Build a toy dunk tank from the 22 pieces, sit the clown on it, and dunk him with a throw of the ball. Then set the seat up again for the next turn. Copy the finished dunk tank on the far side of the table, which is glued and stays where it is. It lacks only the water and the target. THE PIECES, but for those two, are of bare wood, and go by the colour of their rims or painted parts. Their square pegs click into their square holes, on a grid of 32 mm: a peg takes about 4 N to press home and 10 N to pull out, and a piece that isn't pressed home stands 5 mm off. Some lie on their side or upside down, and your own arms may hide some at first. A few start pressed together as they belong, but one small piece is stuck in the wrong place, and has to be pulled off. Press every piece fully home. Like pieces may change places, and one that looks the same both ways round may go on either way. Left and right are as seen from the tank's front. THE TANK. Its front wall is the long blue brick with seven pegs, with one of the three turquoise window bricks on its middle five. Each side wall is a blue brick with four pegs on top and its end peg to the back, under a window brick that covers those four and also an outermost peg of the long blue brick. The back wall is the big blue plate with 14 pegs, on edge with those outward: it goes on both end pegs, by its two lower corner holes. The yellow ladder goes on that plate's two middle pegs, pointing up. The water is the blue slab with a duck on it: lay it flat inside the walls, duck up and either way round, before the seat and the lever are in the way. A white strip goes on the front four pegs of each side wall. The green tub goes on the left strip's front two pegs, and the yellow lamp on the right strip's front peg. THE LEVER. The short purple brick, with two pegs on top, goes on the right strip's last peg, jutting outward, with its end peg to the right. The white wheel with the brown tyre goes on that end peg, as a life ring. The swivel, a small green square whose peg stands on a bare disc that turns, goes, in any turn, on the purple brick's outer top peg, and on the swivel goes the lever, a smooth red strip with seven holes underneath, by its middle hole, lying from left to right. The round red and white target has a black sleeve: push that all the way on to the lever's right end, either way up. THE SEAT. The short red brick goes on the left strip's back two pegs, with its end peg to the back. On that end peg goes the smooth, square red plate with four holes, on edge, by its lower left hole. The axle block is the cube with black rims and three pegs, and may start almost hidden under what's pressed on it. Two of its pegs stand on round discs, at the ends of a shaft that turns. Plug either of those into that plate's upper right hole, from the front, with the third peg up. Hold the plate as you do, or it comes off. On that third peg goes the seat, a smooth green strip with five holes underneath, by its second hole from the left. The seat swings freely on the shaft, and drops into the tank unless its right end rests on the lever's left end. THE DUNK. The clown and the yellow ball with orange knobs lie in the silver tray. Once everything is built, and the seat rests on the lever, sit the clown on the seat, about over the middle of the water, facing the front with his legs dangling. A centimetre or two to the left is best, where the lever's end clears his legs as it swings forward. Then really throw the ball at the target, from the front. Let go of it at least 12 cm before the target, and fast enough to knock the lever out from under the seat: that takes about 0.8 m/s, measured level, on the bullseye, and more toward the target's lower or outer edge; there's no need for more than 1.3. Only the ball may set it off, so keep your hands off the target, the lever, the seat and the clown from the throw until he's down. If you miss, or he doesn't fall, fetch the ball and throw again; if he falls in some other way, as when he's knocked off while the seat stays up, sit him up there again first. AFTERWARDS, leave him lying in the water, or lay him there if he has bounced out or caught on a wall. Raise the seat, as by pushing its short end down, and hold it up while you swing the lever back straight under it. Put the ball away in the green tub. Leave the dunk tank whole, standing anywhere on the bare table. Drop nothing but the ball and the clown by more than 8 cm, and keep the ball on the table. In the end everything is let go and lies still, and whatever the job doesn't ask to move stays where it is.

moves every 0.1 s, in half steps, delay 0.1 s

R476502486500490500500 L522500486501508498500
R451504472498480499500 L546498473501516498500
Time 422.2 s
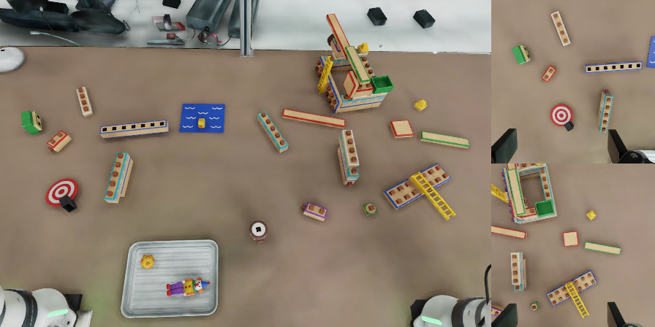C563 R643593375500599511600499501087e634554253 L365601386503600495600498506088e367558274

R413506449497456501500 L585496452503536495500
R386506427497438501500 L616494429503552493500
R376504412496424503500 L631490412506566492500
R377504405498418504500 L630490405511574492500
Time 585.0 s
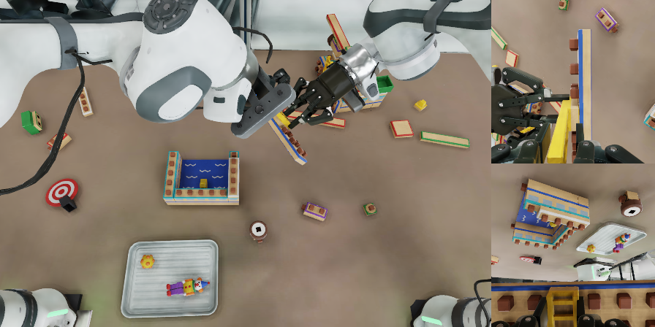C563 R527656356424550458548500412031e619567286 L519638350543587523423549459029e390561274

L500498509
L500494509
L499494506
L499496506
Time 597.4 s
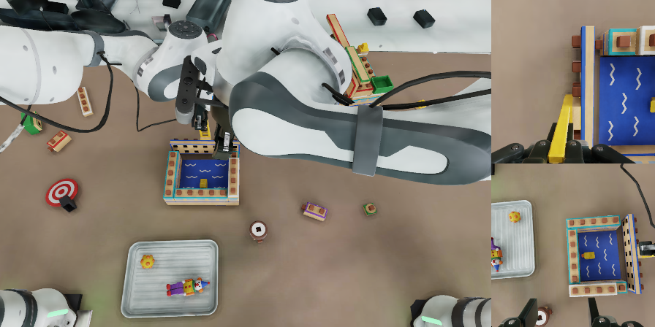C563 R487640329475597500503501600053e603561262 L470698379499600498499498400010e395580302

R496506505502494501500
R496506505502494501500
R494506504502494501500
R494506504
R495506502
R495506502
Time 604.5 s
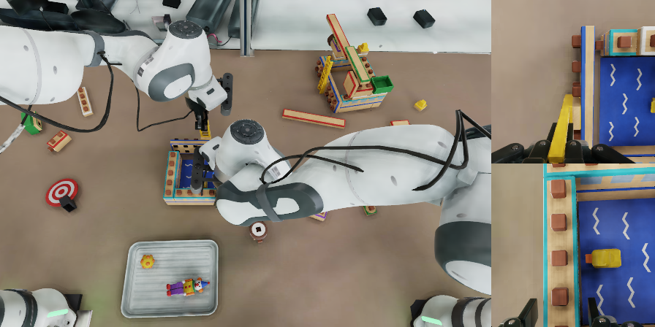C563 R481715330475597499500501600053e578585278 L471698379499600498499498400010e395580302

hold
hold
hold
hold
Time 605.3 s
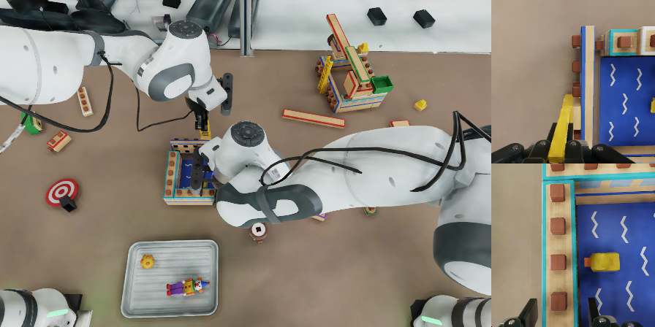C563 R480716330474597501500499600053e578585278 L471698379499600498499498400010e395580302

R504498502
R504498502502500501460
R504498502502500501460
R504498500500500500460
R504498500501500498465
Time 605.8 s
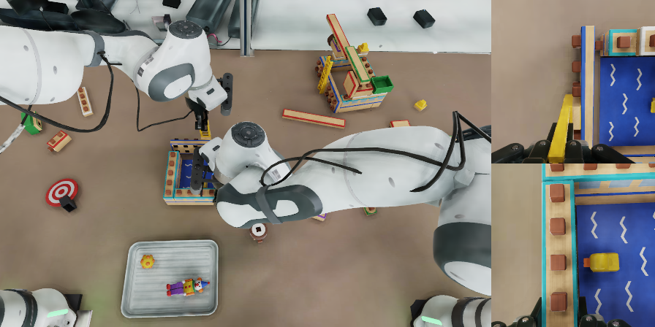C563 R480716330474596501500499600034e578585278 L471698379499600498499498400010e395580302

R504496500501500498467
R504496500501500498467
R504496500501500498467
R504496500
R504498500
R504498500
R504498500
R504498500
R504498500
R504498500
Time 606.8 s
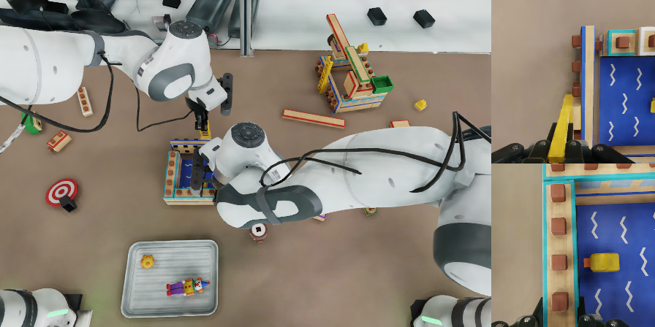C563 R480716330474596501500499600032e578585277 L470698379499600498499498400010e395580302

R504498500
R504498500
R504498500
R504498500
R504498500
R504498500
R504498500
R504498500
R504498500
R504498500
R504498500 L496502498
R503498499 L495504496
L495506493503498499490
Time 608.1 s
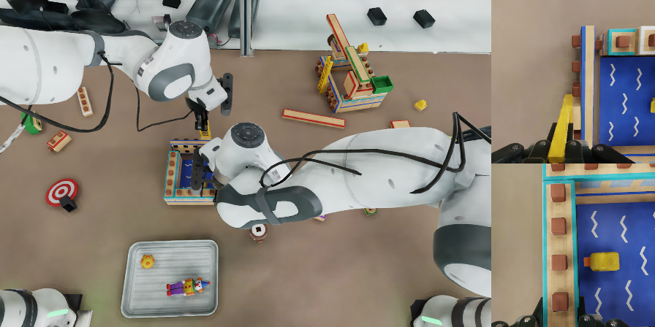C563 R480716330474597501500499600032e578585277 L470698379499600498499498400010e395580302

L492510489
L492508489
L493508492
L494504495
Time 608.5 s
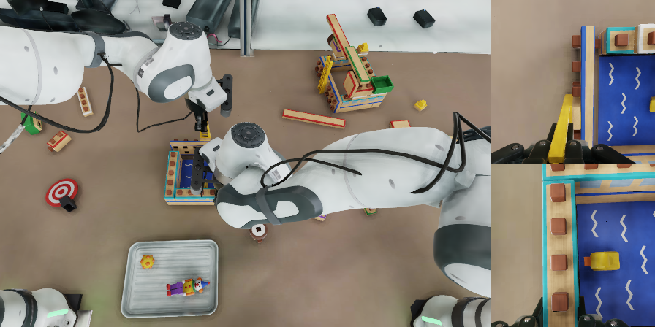C563 R481716330474597501500499600032e578585277 L470699379499600497499497400010e395580302

L494502495
L494502495
L494502495
L494502495
L494502495
L494502495
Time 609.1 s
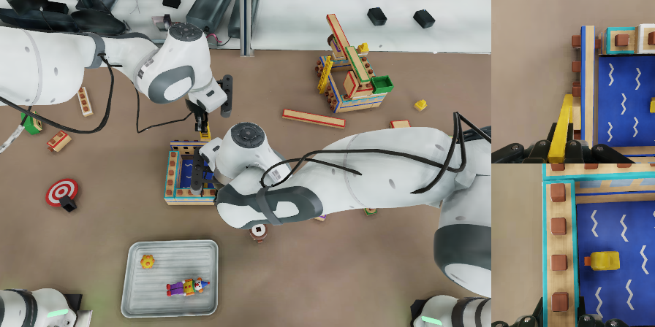C563 R481716330474597501500499600032e578585277 L470700378499600498499498400010e395580302

L491498496
L490494497
L491492500
L490492502
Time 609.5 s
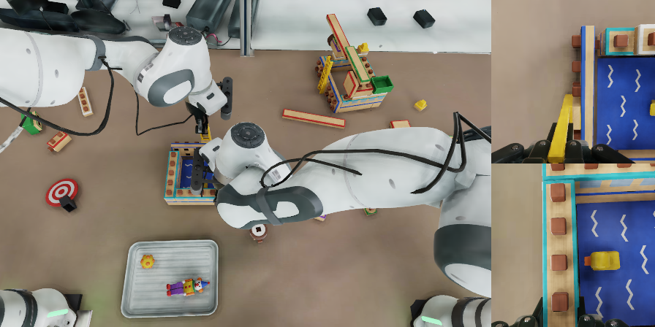C563 R481716330475597501500499600032e578585277 L471700378499600498500498400010e395580302

L492492503
L492492503
L492494503
L495492502501500503490
L496488500502500505490
L497490501
L498490499
L499490497
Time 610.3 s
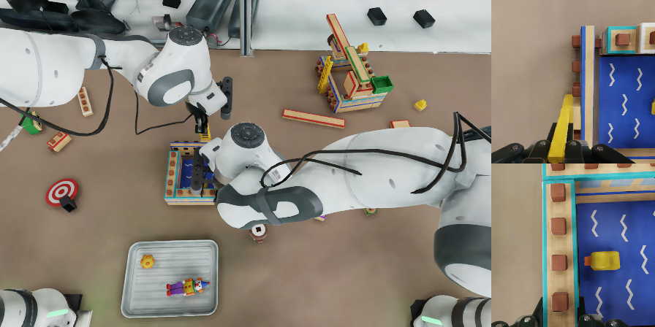C563 R481716330475597501500499600032e578585277 L470700378499600499500499400010e395580301

L496490498
L496490498
L496490500
L497492501
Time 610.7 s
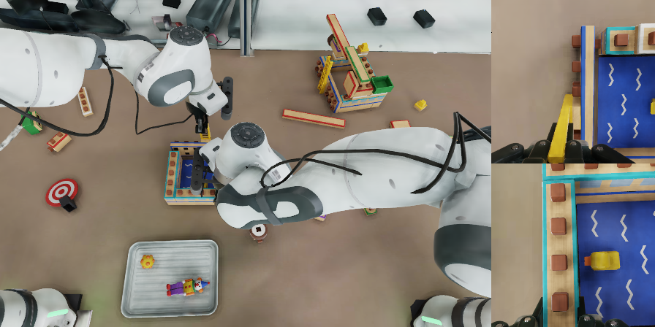C563 R481716330475597501500499600032e578585277 L470700378498600499500499400010e395580301

L497494501
L497496501
hold
hold
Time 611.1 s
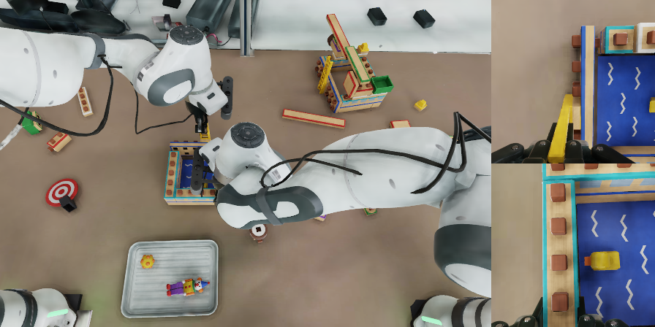C563 R481716330475597501500499600032e578585277 L470699378498600499500499400010e395580301

hold
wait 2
L501498503
L501498503
L501498503
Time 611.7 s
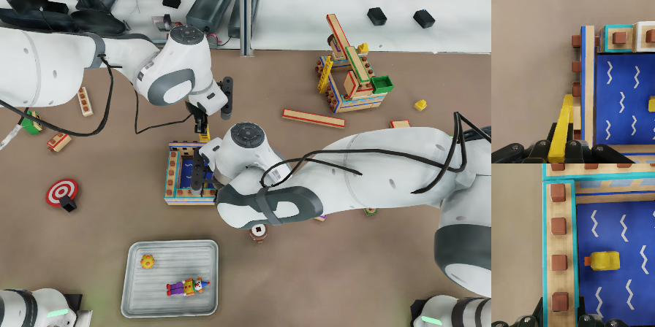C563 R481716330475597501500499600032e578585277 L470699377497600499500499400010e395579301

L501498503
L500500504
L500500504
R502504501 L500504504
R503508504 L502508505
R505514504 L502512505
R506518505 L502516505
R506518505 L503514504
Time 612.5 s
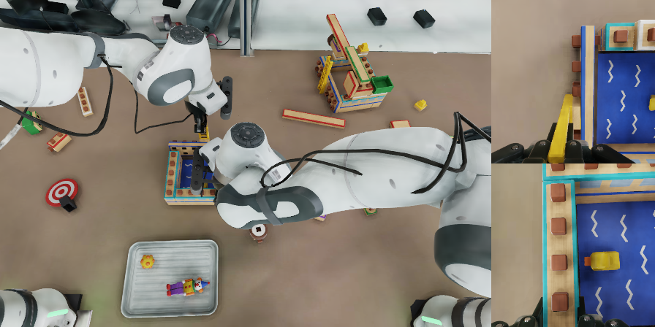C563 R481715330475597501500499600032e578585277 L469699378497600499500499400010e396579301

R506518505 L505514504
R506518505 L505514503
R506518505 L505514503
R505518504 L507514499
R505516504 L506514496
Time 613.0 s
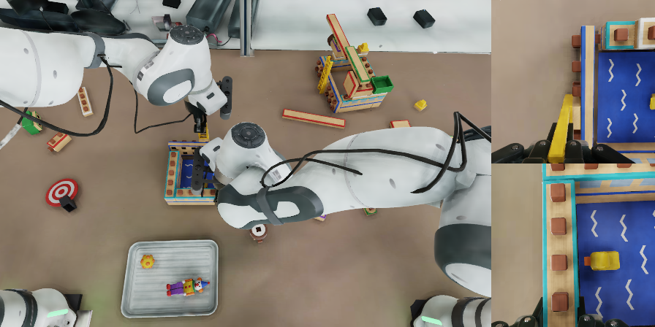C563 R481716330474597502500498600032e578585277 L469699378497600500500500400010e396579301

R505516504 L505514494
R505516504 L504514491
R505516504 L503516484496498498490
R505516504 L501518479494498499491
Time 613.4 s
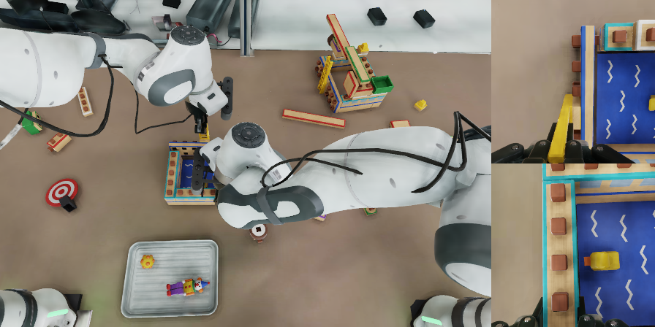C563 R481716330474597502500498600032e578585277 L470699377497600500500500400010e396579300

R505516504 L497516479494500499491
R505516504 L494516480494500499491
R505516504 L501516480494500499491
R505516504 L508516479494500499491
R505516504 L510516480494500499491
R505516504 L512516479494500499491
R505516504 L503516479494500499491
R505516504 L496516480494500499491
R505516504 L494516480494500499491
R505516504 L493516479494500499491
R505516504 L490516480494500499491
R505516504 L496516480494500499491
R505516504 L501516479494500499491
R505516504 L505516480494500499491
R505516504 L502516477494500499491
R505516504 L501514476
R505516504 L501514476
R505516504 L501514476
R505516504 L501514476
R505516504 L501514476
R505516504 L501514476
R505516504 L501514476
R505516504 L501514476
R505516504 L501514476
R505516504 L501514476
R505516504 L501514476
R505516504 L501514476
R505516504 L501514476
R505516504 L502514477
R505516504 L500508487496500498491
R505516504 L499502497
R505516504 L498500504499500497491
R505516504 L497496510
R505516504 L498494514
R505516504 L498490517500498496491
R505516504 L499486521499498493491
R505516504 L500486518499498493491
R505516504 L501486516500498491491
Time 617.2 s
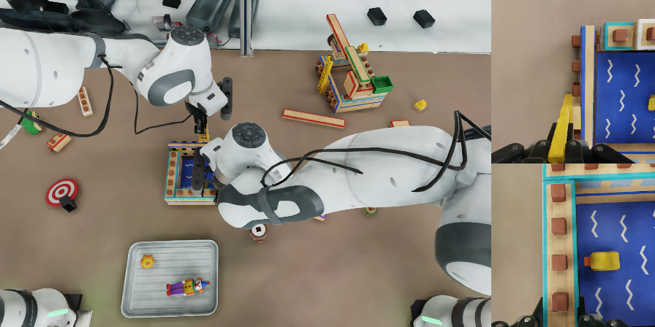C563 R481716330474597501500498600032e578585277 L469699377496600499501499400010e396579300

R505516503 L503486512500500491491
R505516504 L505488509499500493491
R505516504 L505488509501500494491
R505516503 L505488509501500494491
